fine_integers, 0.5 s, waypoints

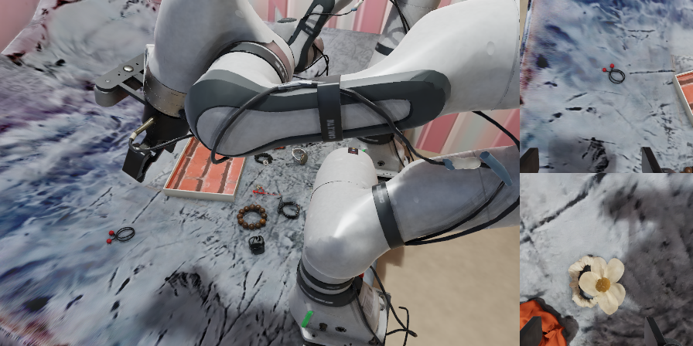R 372 -378 104, 5 0 -100, -35 -94 -1, 89. L 346 359 388, 46 -1 -89, 1 -100 1, 89. Camera -21 701 767, 30 -69 -66, -91 -40 0
37192,-37762,10367,-30864,5571,-758,8914,34639,35905,38779,30413,141,7380,8867

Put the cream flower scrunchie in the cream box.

38384,-37662,5607,-30648,6581,-8,8915,34639,35905,38779,30413,141,7380,8867
